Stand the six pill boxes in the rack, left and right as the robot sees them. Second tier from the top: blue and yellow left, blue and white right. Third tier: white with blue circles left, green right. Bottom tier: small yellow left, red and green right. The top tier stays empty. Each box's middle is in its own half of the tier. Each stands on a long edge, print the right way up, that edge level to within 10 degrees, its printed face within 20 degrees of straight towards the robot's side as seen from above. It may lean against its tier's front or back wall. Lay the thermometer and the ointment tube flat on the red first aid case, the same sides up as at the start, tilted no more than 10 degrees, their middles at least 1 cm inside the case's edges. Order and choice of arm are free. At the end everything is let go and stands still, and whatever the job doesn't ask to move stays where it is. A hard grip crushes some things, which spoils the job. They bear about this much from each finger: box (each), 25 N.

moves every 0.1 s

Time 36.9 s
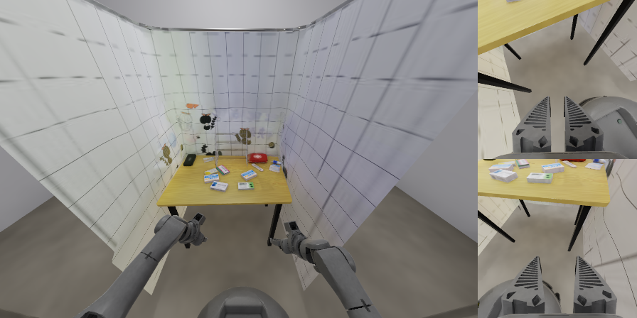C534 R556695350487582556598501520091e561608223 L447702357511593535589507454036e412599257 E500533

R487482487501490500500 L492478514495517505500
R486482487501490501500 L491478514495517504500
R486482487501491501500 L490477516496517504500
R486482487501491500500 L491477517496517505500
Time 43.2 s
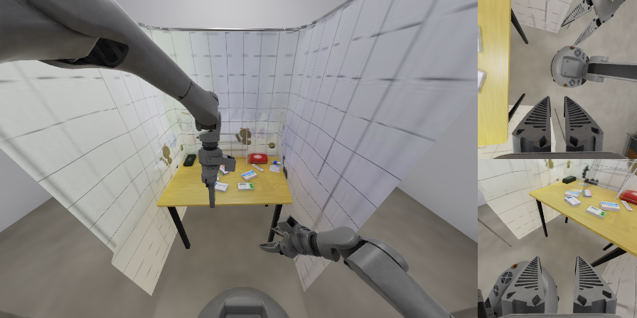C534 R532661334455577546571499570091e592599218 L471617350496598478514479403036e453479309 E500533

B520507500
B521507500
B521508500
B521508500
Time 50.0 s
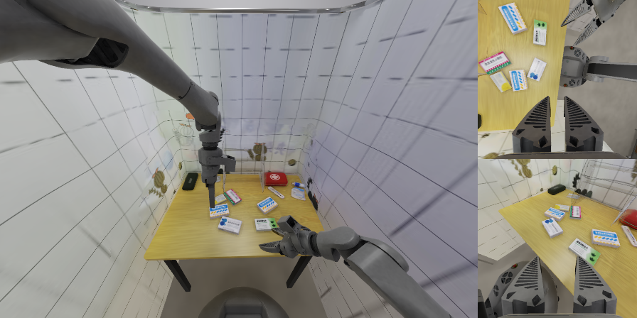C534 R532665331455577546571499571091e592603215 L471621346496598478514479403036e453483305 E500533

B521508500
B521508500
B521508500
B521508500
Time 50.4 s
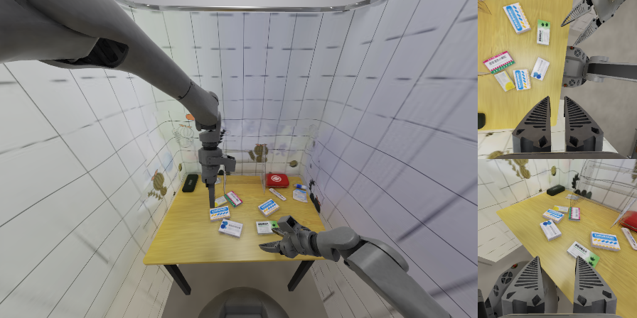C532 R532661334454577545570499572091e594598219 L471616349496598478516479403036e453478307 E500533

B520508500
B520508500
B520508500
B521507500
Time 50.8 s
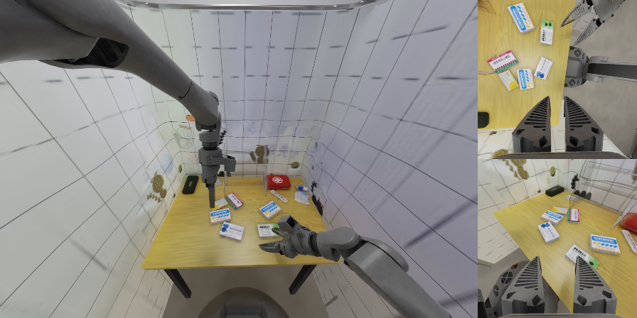C534 R534669327454577545570499572091e596606211 L473624342496598478515479403036e456486300 E500533

B521507500
B521507500
B521508500
B521508500
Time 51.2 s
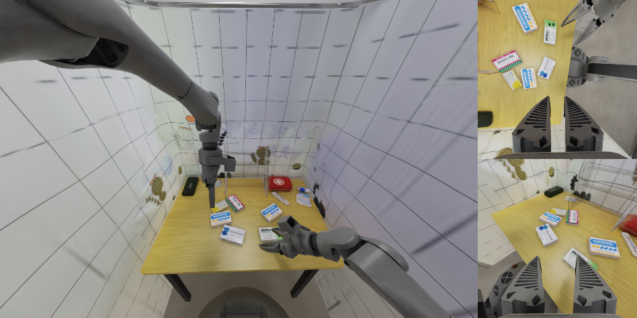C533 R533666331454577545570499571091e594604215 L471622346496598478515479403036e454483305 E500533

B521508500
B521508500
B520508500
B520508500
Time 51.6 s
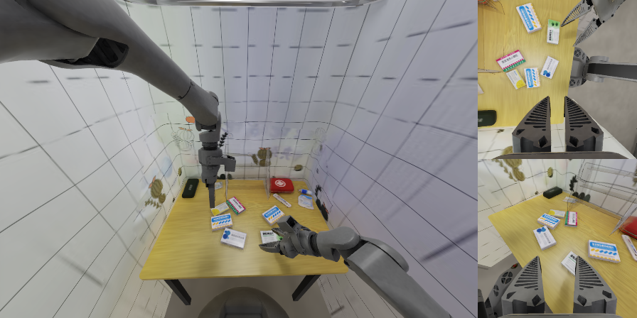C533 R532664330454577545569499572091e595602215 L471620345496598478516479403036e454481303 E500533

B520508500
B521508500
B521508500
B521507500
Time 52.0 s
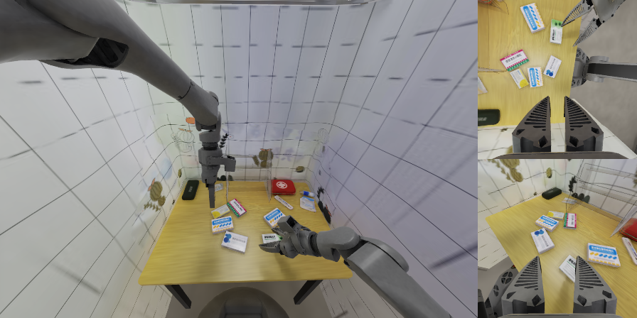C532 R530655331455577546571499570091e589593214 L469611347496598478514479403036e451472305 E500533

B521507500
B521507500
B521508500
B521508500
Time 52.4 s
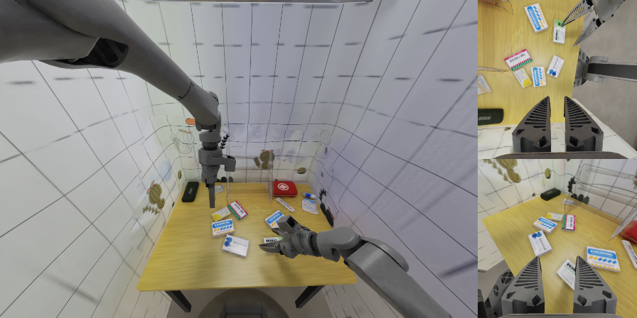C533 R531667334454577545569499572091e593605219 L470623348496598478516479404036e452485307 E500533

B520508500
B520508500
B520508500
B521508500
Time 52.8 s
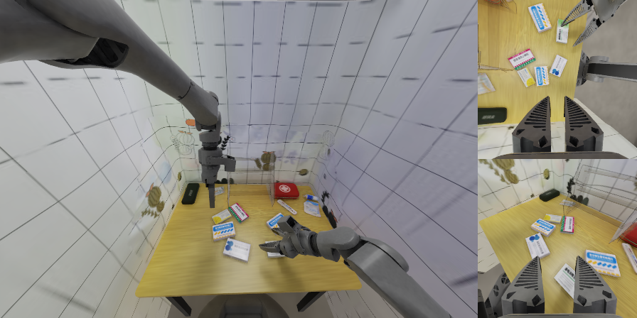C533 R532660333455577546570499571091e592598217 L471616349496598478514479403036e453477307 E500533

B521508500
B521508500
B521508500
B521507500
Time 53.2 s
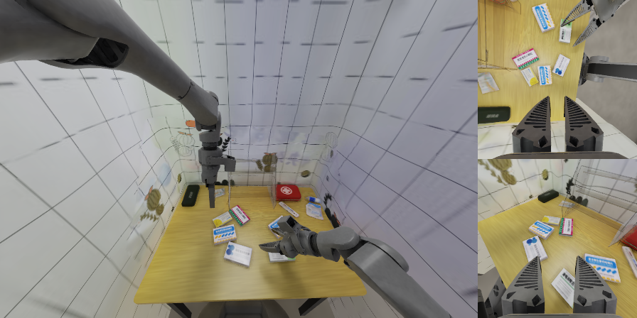C532 R535661332454577545569499572091e597599216 L474617347496598478516479403036e456478305 E500533

B521507500
B521507499
B521508500
B520508500
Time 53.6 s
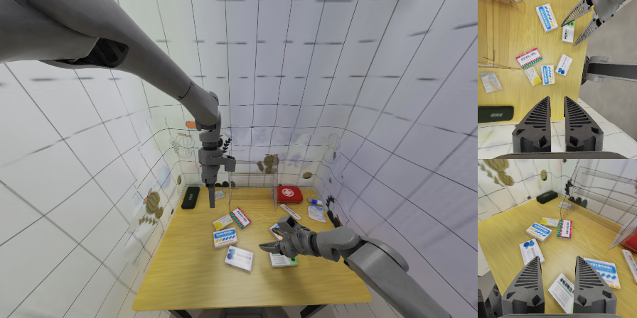C533 R531664329455577545570499571091e592602213 L470620344496598478515479403036e452482303 E500533

B520508500
B520508500
B521508500
B521508500
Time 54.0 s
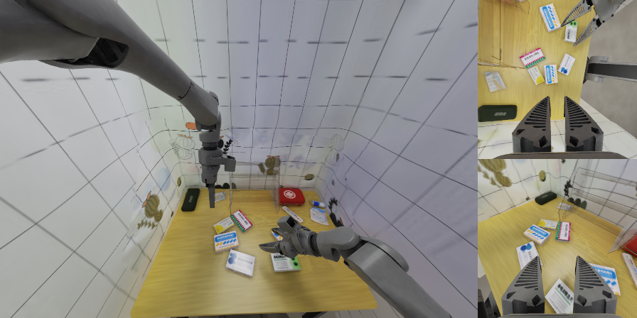C534 R531665330454577545570499571091e592603214 L470621345496598478515479403036e452483304 E500533

B521508500
B521508500
B521508500
B521508500
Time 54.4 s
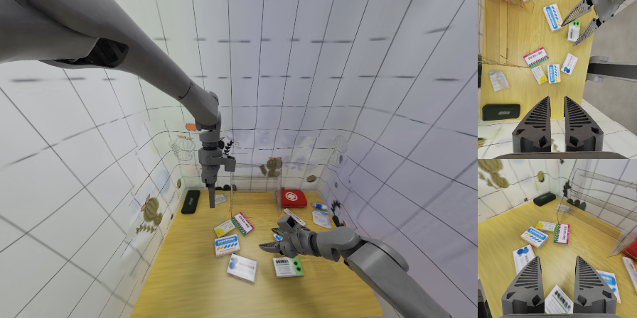C532 R530660335455577545570499571091e591598219 L469615350496598478514479403036e452477309 E500533

B521508500
B520507500
B520507500
B520507500
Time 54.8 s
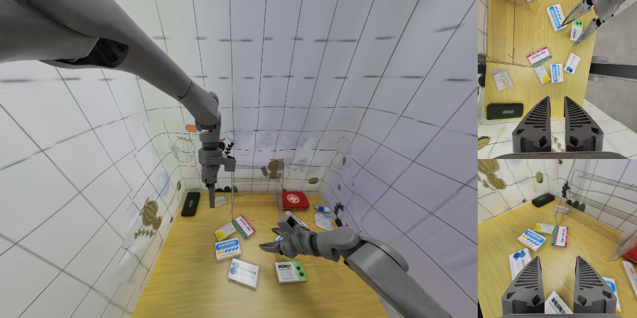C533 R531663332454577545569499572091e593601216 L470619346496598478516479404036e452481304 E500533

B520508500
B521508500
B521508500
B521508500
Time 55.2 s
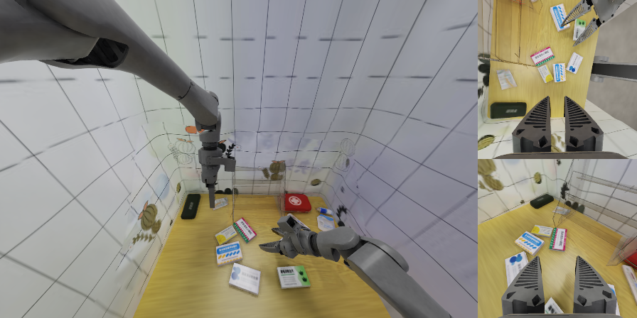C532 R530660332454577545570499572091e592598217 L469616347496598478515479403036e452478305 E500533

B521508500
B521508500
B521508500
B521508500
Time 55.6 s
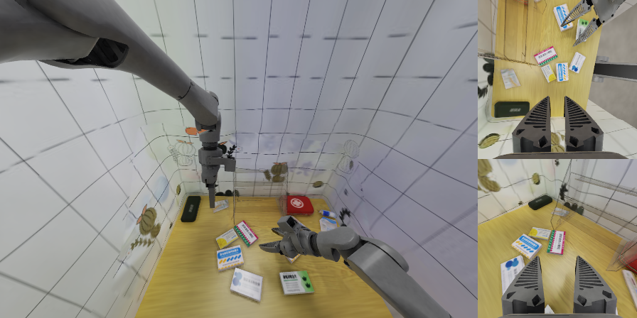C533 R530658331454577545570499572091e592596215 L468614346496598478515479403036e451475304 E500533

B521508500
B516506500
B511504500
B507503500
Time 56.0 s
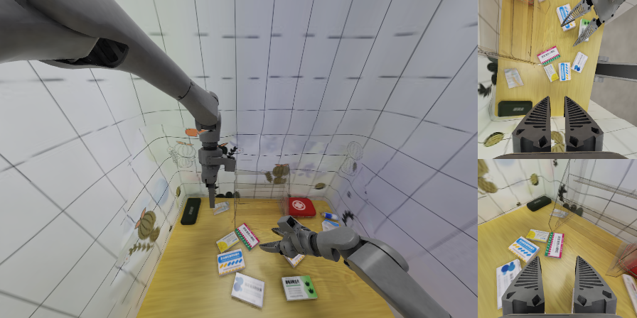C532 R530660332454577545570499571091e591598216 L469616347496598478515479403036e451478306 E500533

hold
hold
hold
hold
E500607
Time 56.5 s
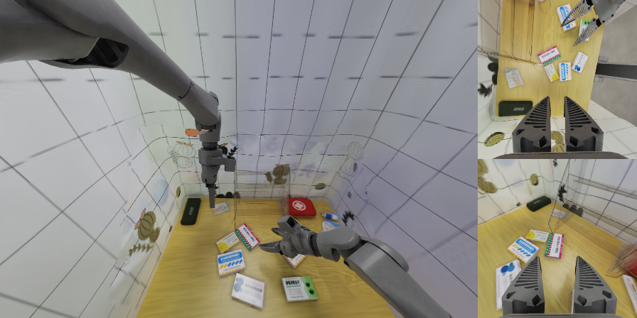C532 R535662331454577544569499573091e599600216 L474617345496598478517479404036e457479303 E500535

E500607
E500562
E500513
hold
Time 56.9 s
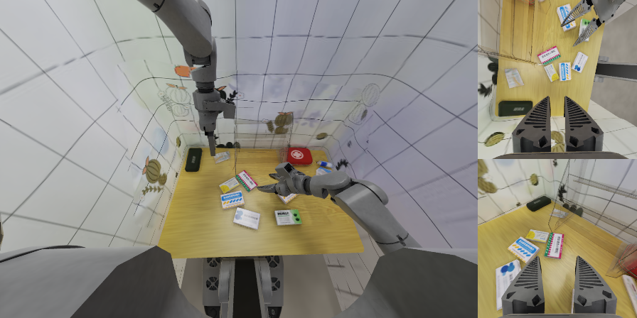C553 R532654334454577545570499572091e593592218 L470610349496598478515479403036e453472308 E500553

hold
R501501501e497501500
R502504505500502500500e492504500
R504508510500504499500e485507501
R503511513500505499500e478510502
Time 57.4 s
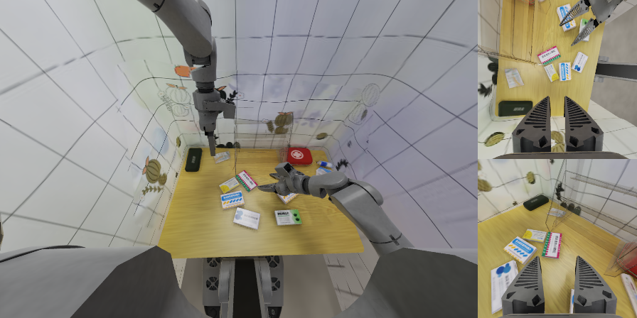C553 R533656336457577547572499569091e589594218 L470610349496598478515479403036e453472308 E500553

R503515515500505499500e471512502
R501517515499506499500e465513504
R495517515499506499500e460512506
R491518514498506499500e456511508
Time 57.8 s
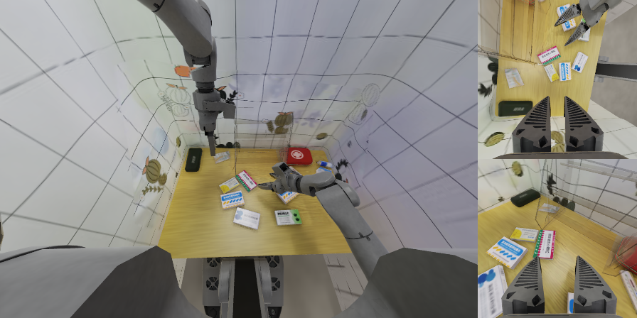C553 R534664342463579549577497564091e575598220 L470610349496598478515479403036e453472308 E500553

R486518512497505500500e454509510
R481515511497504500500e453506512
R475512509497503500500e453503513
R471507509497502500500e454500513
